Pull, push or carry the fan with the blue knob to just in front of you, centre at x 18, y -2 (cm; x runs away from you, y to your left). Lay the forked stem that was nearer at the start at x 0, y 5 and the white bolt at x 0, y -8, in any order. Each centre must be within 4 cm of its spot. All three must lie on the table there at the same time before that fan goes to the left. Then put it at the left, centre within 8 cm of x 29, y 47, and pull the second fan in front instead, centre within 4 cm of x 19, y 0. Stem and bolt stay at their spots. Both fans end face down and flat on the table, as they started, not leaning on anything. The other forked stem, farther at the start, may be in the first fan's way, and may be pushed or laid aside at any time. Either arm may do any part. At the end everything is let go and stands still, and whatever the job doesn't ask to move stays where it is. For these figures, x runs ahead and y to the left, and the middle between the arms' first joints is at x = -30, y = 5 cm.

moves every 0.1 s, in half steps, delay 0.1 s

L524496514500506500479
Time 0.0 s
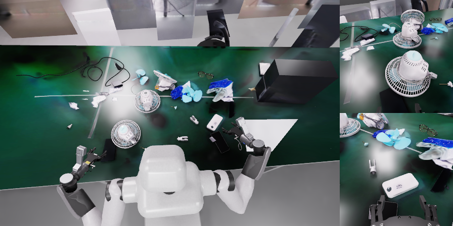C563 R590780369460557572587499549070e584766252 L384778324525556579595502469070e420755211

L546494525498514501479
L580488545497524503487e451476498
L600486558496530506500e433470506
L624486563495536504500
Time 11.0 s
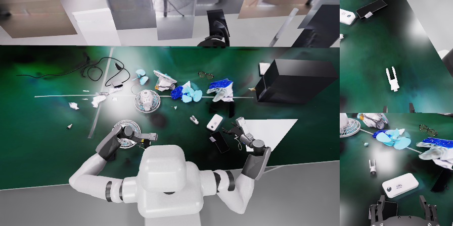C563 R590780369460557572587499549070e584766252 L462796339549587499478511403045e380741274

L399534499515532533500e469438503
L417534500510524528500
L438528499507518521500
L471514498504510509500
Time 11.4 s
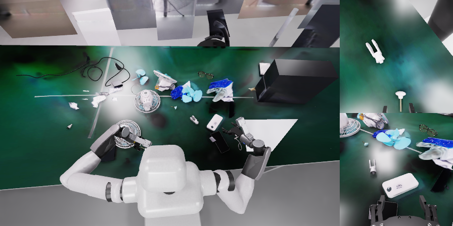C563 R590780369460557572587499549070e584766252 L446802338531595499458513410045e376732274

L488506499e494486501
Le497488503
hold
hold
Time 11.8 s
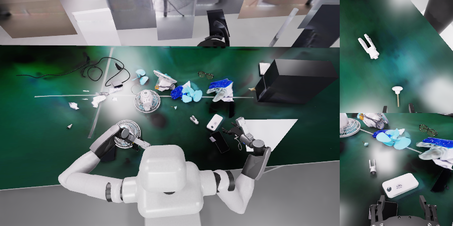C563 R590780369460557572587499549070e584766252 L444803338530596499456513411045e375731274

hold
hold
hold
hold
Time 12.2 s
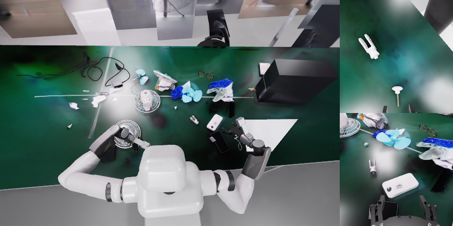C563 R590780369460557572587499549070e584766252 L444803338530595499457513411045e375731275

L504516500500500500478
L509534500500500500478
L514550498498500501486
L516558497
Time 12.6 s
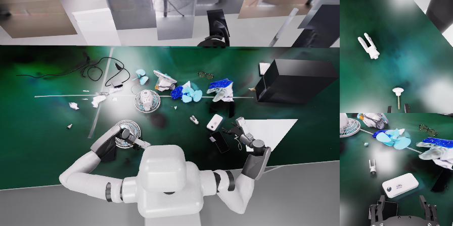C563 R590780369460557572587499549070e584766252 L445808339530595499457512410025e376732275

L516548497e507506516
L514538496e503498516
L506518499
L502506499
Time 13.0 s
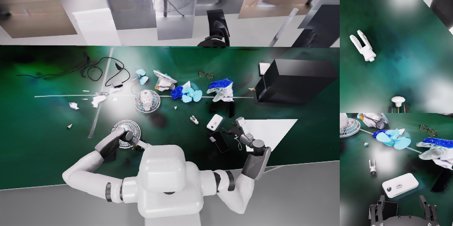C563 R590780369460557572587499549070e584766252 L448816338530595498457512410024e377734278

hold
hold
L501500502502502499476
L501500502502502499476
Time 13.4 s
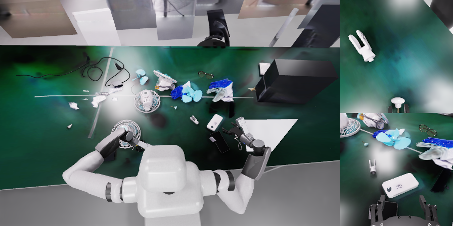C563 R590780369460557572587499549070e584766252 L448816338530595499457512411013e377734278

L500500500500500500487
hold
hold
hold
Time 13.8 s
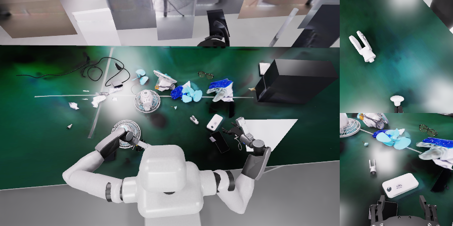C563 R590780369460557572587499549070e584766252 L448816338531595499457513411000e377733278

L504478500
L509456500
L515436504
L515430504
L509454505e493478510
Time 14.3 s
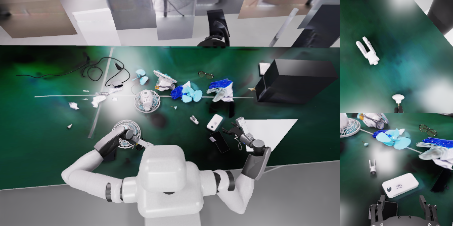C563 R590780369460557572587499549070e584766252 L450806338530595498457511410000e376732279

L504482505e496484506
hold
hold
hold
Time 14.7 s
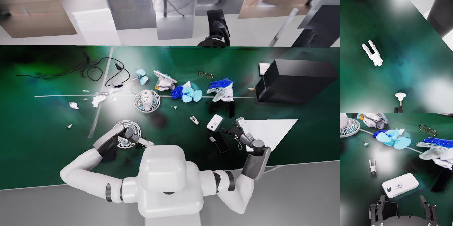C563 R590780369460557572587499549070e584766252 L450804339530595499457512411000e376730280

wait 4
L496500500491502500540
L489500500482504499540
L488500508482504499537
L491500509484502498517e507486536
L495502504491500500506e502482525
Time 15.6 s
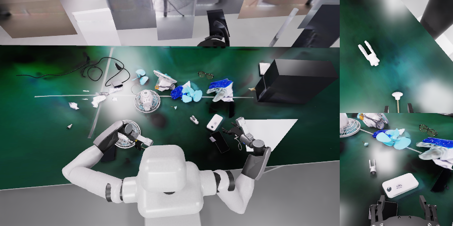C563 R590780369460557572587499549070e584766252 L449804338531594487455503411042e377730283

L493502508
hold
hold
hold
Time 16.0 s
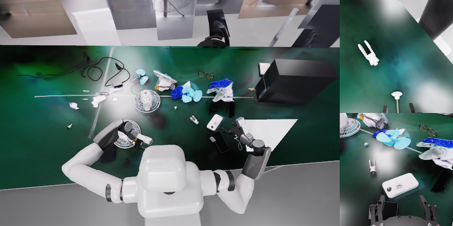C563 R590780369460557572587499549070e584766252 L448804339531594485455500411045e378729286

L504518500
L512534497500498500500
L515550489
L517558488498498501500e508504514
L513550490e507498516
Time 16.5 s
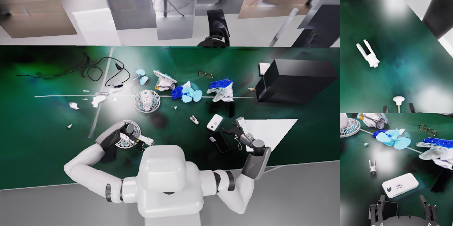C563 R590780369460557572587499549070e584766252 L451812338532594486456501410045e379730286

L507534492
L505516498
L503508497
hold
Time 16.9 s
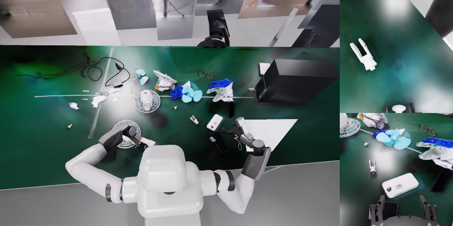C563 R590780369460557572587499549070e584766252 L453816337532594485456500410045e379730288

hold
hold
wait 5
L498500501501500502460
L498500501501500502460
